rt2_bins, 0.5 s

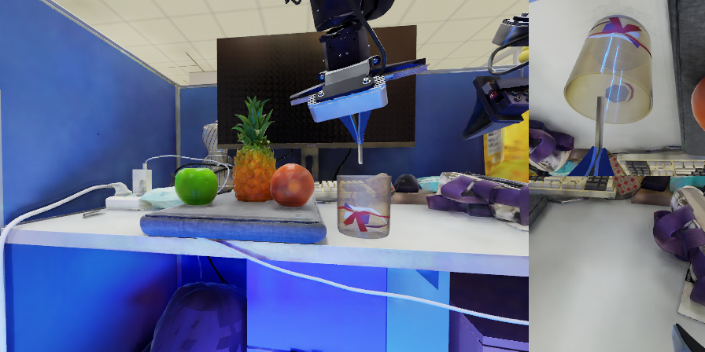R 278 -323 150, 90 0 -43, 0 -100 0, 87. L 327 -154 150, 35 -30 -89, 44 89 -13, 3. Camera -30 -18 99, 100 1 -2, 1 -100 0

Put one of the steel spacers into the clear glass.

0 128 128 128 128 128 128 0 128 128 127 128 128 128 255
